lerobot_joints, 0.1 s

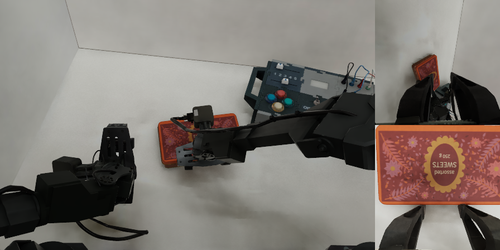R joints 49 29 23 -34 28 70, 313 1 36, 34 3 -94, 14 -99 1, 59. L joints -56 -29 65 68 43 164, 246 172 212, 76 0 -65, 65 0 76, 30. Camera -110 44 820, 57 0 -82, 0 -100 0
{"right_j1.pos": 49.0, "right_j2.pos": 28.6, "right_j3.pos": 23.2, "right_j4.pos": -33.6, "right_j5.pos": 27.7, "right_j6.pos": 70.1, "right_grip.pos": 88, "left_j1.pos": -56.4, "left_j2.pos": -28.8, "left_j3.pos": 65.4, "left_j4.pos": 68.1, "left_j5.pos": 43.4, "left_j6.pos": 164.2, "left_grip.pos": 44}

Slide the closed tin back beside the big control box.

{"right_j1.pos": 44.8, "right_j2.pos": 32.6, "right_j3.pos": 15.2, "right_j4.pos": -30.9, "right_j5.pos": 28.4, "right_j6.pos": 63.6, "right_grip.pos": 90, "left_j1.pos": -56.4, "left_j2.pos": -28.8, "left_j3.pos": 65.4, "left_j4.pos": 68.1, "left_j5.pos": 43.4, "left_j6.pos": 164.2, "left_grip.pos": 45}
